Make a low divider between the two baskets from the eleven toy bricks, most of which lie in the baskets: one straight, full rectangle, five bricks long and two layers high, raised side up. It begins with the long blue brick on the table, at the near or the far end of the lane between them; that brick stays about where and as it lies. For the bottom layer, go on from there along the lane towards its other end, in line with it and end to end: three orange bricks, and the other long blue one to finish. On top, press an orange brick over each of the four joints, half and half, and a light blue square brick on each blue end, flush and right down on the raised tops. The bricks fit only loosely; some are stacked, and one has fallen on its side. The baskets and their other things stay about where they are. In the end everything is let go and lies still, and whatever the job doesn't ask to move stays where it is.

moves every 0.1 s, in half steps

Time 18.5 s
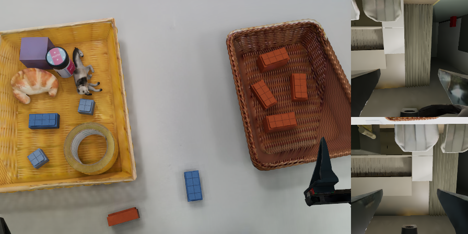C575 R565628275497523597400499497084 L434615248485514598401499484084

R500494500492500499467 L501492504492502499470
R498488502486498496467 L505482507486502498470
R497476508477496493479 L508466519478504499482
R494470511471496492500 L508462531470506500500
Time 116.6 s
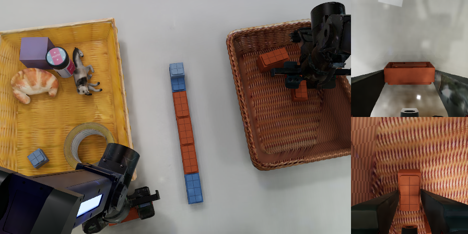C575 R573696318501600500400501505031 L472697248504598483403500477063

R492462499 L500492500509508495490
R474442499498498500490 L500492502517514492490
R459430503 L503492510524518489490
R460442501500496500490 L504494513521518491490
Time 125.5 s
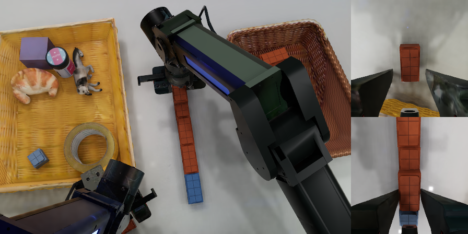C575 R503692318501600500401501490031 L472690248499600499411499454047

L501500504
L501500504
L503500506
L503500506
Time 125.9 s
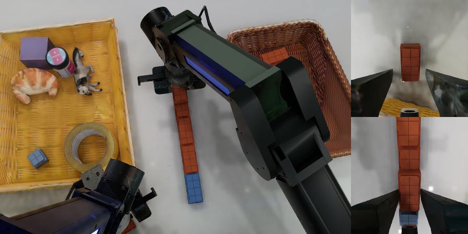C575 R503692318501600500401501490031 L472690249499600499412499453047

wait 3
R500498500
R500496500
R500498500500498500517
R500498500500498500517
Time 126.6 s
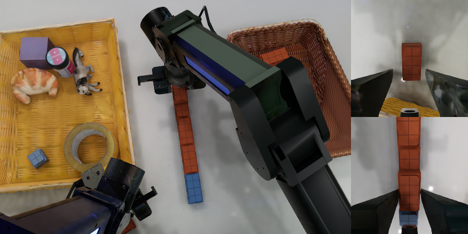C575 R503693318501600500401501489039 L472690249499600499412499453047

R500498500500500500515
R500492500
R498492500
R500492500
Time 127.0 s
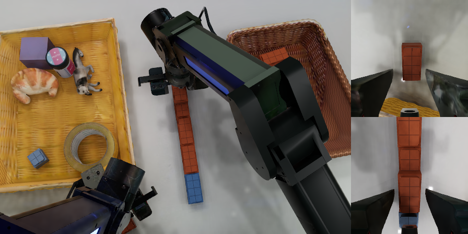C575 R503693318501600500401501489047 L472690249499600499412499453047

R498492500
R500474502
R502456502
R519448507500514502500
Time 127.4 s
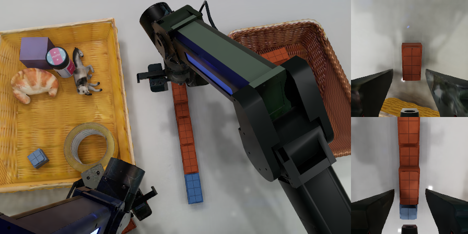C575 R503688318500600500401500490047 L472690249499600499412499453047

R537452509500526500500
R553468511498536500500
R555482513498540500500
R557492513498542500500
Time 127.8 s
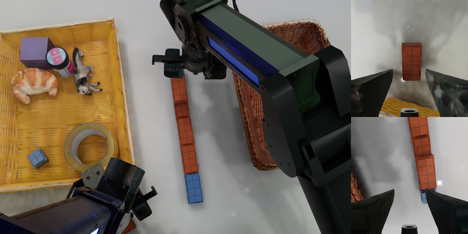C575 R513682321500600500401500511047 L472690249499600499412499453047

R557496513498544500500
R556496517500544500500
R554496517500544500500
R554496517500542502500
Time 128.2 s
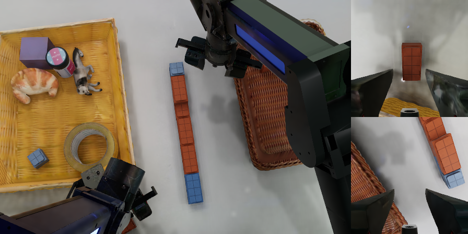C575 R524681324501600499407501537047 L472690249499600499412499453047

R554498517502542502500
R554498517502542500500
R552498519500544500500
R554500517500544500500
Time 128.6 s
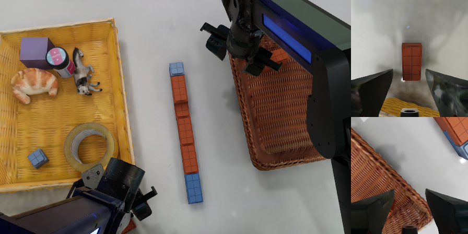C575 R534681328500600500420501560047 L472690249499600499412499453047

R556500517500544500500
R556504515498542500500
R555504515498542500500
R555508513498542500500
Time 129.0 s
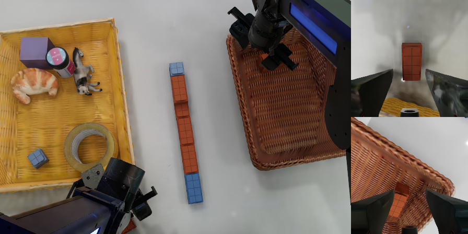C575 R545680332500600500439500579047 L472690249499600499412499453047

R551510509498540500500
R534508504498528500500
R528508504498524500500
R524508505498522502500
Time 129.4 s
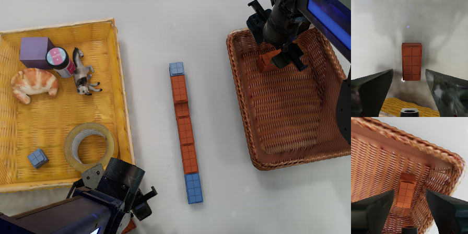C575 R551681334500600500454500589047 L472690249499600499412499453047

R528508504498522502500
R520508501496514499500
R512508500496510499500
R510510497496510499500
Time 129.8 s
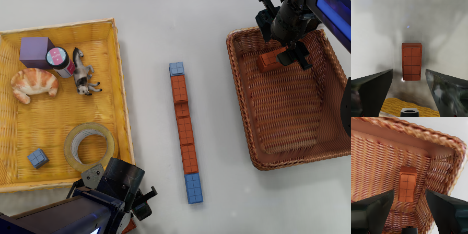C575 R555681335500600500462500592047 L472690249499600499412499453047

R516510498498512500500
R516510498498512500500
R512512500498510500500
R510516499498510500500
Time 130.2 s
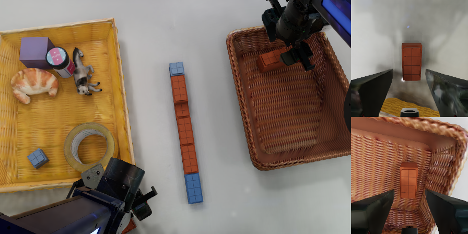C575 R558682335500600500468500595047 L472690249499600499412499453047

R508512499498506500500
R504508499
R500506498
R501506496
R501506496
R501506496
R501506496
